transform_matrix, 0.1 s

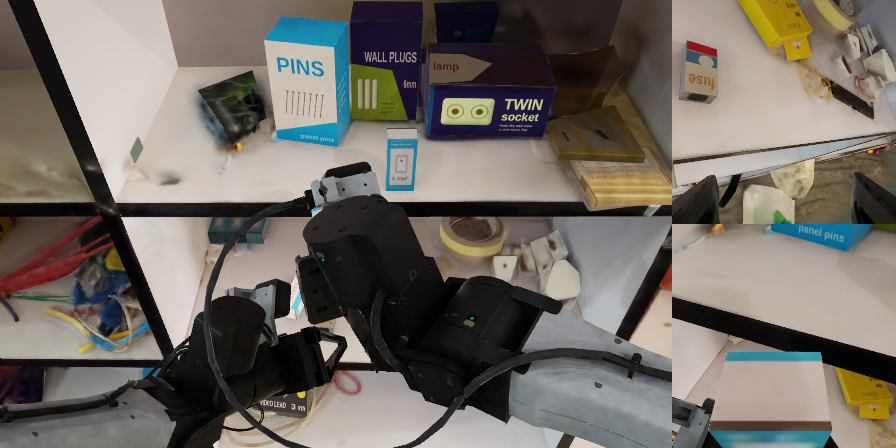R 312 46 300, 84 35 -40, 38 -92 -1, 23. L 314 70 98, 66 -54 -52, -17 -78 61, 64. Camera -80 1 728, 70 7 -71, 7 -100 -3
right matrix: 0.376 0.383 0.844 0.312 0.149 -0.924 0.353 0.046 0.915 -0.007 -0.404 0.300; gripper: 0.023
left matrix: 0.733 -0.166 0.660 0.314 0.313 -0.779 -0.544 0.070 0.604 0.605 -0.518 0.098; gripper: 0.064

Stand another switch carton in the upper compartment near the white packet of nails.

right matrix: 0.420 0.141 0.897 0.322 0.104 -0.989 0.107 0.045 0.902 0.048 -0.430 0.332; gripper: 0.000
left matrix: 0.630 -0.091 0.771 0.348 0.138 -0.964 -0.227 0.088 0.764 0.250 -0.595 0.072; gripper: 0.057
